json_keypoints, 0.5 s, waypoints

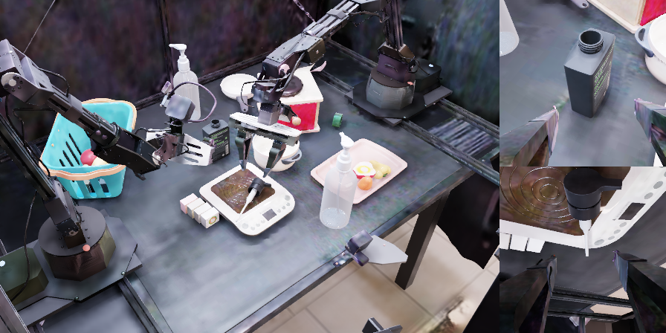R -81 90 110, -18 35 -92, -89 -46 0, 41. L 73 134 109, 44 -79 -43, -87 -49 0, 57. Camera -663 551 786, 59 -45 -67, -61 -79 0
{"right": {"points": [-59.7, 47.4, 220.6, -54.1, 103.9, 110.5, -108.5, 75.4, 110.2]}, "left": {"points": [20.6, 228.5, 160.4, 39.6, 115.0, 109.2, 107.0, 152.4, 109.3]}}

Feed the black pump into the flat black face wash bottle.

{"right": {"points": [-59.0, 48.0, 173.2, -53.4, 103.8, 62.8, -107.2, 74.7, 62.3]}, "left": {"points": [61.5, 200.5, 94.5, 65.7, 84.9, 44.1, 138.3, 113.9, 44.2]}}
